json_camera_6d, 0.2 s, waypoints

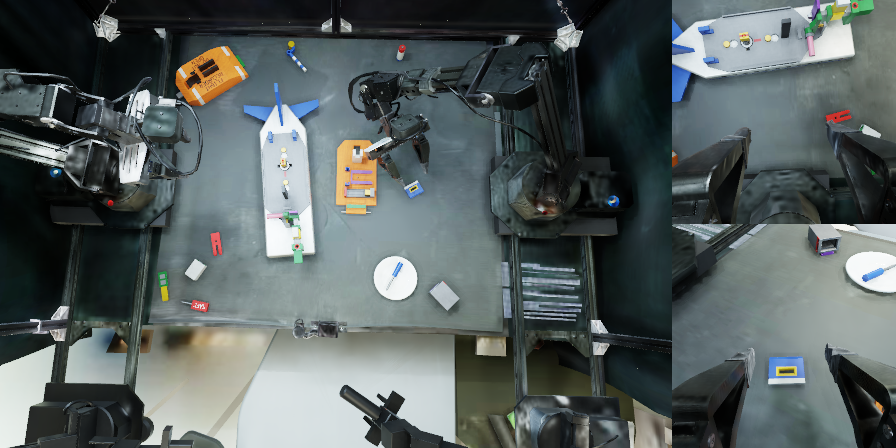R 177 -110 935, 46 86 23, -87 49 -8, 56. L -277 -121 741, 48 18 86, -3 98 -19, 60. Camera 963, 0 -18 -98
{"right": {"position": [0.177, -0.110, 0.935], "rotation": [0.181, 0.167, -0.969, -0.868, 0.490, -0.077], "gripper": 0.056}, "left": {"position": [-0.277, -0.121, 0.741], "rotation": [0.877, -0.067, -0.476, -0.026, 0.982, -0.187], "gripper": 0.060}}

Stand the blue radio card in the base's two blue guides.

{"right": {"position": [0.179, -0.103, 0.963], "rotation": [0.177, 0.166, -0.970, -0.871, 0.486, -0.076], "gripper": 0.056}, "left": {"position": [-0.277, -0.121, 0.741], "rotation": [0.877, -0.067, -0.475, -0.027, 0.982, -0.189], "gripper": 0.060}}
